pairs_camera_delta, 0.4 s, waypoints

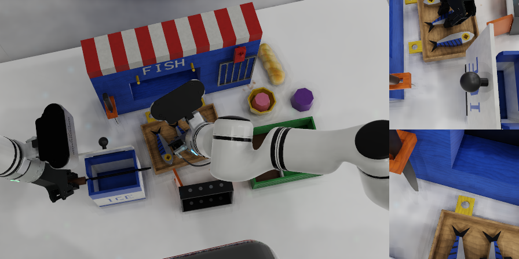R -21 15 1053, -23 -2 97, 84 -52 19, 22. L -228 96 951, 25 27 93, 19 93 -32, 14. Camera 1032, 0 -33 -95

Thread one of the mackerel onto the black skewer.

R: position x=+7 y=-3 z=-49 rotation rx=+0.1 ry=-6.1 rz=+11.3 grip=-11 | L: position x=+0 y=-13 z=-66 rotation rx=-0.2 ry=+3.5 rz=+3.3 grip=-14
